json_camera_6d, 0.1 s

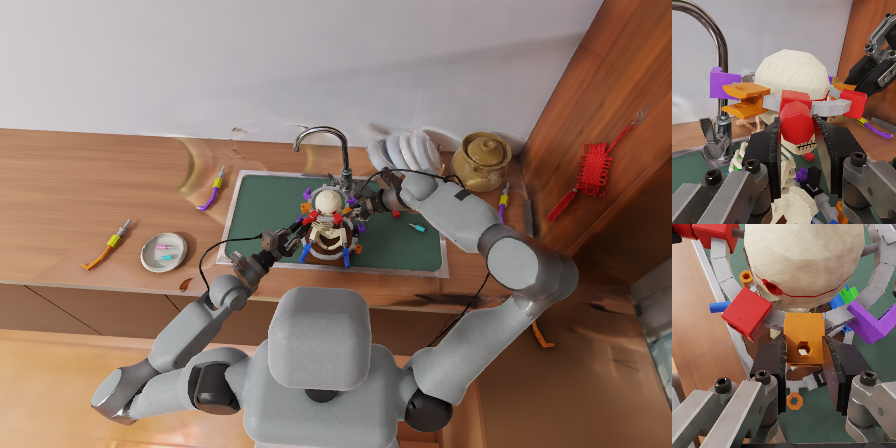R 39 -33 1190, -53 18 83, 49 -73 47, 24. L -89 -1 1173, 68 -61 41, 72 44 -54, 21. Camera 1227, 0 -55 -84
{"right": {"position": [0.039, -0.033, 1.190], "rotation": [-0.690, -0.656, -0.304, 0.490, -0.734, 0.470], "gripper": 0.024}, "left": {"position": [-0.089, -0.001, 1.173], "rotation": [-0.155, -0.658, -0.737, 0.719, 0.436, -0.541], "gripper": 0.021}}

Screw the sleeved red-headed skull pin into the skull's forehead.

{"right": {"position": [0.039, -0.033, 1.191], "rotation": [-0.691, -0.656, -0.304, 0.490, -0.735, 0.469], "gripper": 0.013}, "left": {"position": [-0.088, -0.002, 1.172], "rotation": [0.158, -0.417, -0.895, 0.719, 0.670, -0.185], "gripper": 0.000}}
